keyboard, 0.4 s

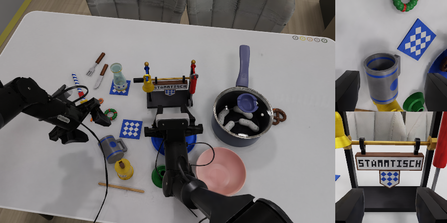R 12 609 354, -6 16 99, 100 0 6, 49. L -197 608 291, 46 89 8, 79 -45 42, 63. Camera 698, 0 87 50, 100 0 0

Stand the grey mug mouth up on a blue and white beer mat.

L> a1 f2 s1 k2 q2 l2
